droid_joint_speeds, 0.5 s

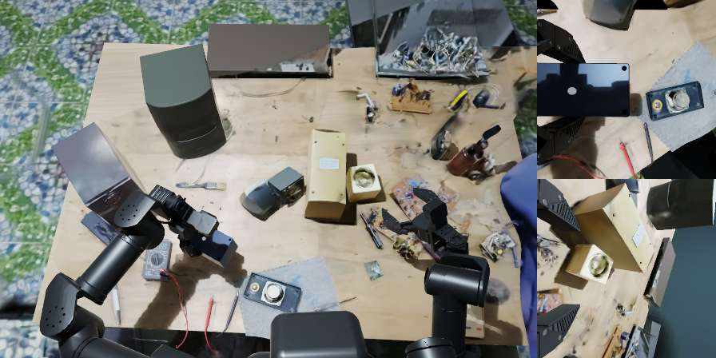R joints 9 -19 -22 -138 8 61 56, 473 -315 174, 74 36 -56, 48 -87 8, 108. L joints -56 66 -63 -104 -1 3 -85, 390 256 108, -11 -23 -97, -85 53 -3, 80. Camera 78 57 1282, 40 0 -92, -4 -100 -2

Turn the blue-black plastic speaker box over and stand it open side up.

[0.18, -0.11, -0.04, 0.00, -0.21, -0.46, 0.19, 0.00, 0.09, -0.02, 0.12, 0.09, 0.51, -0.06, 0.08, 0.64]
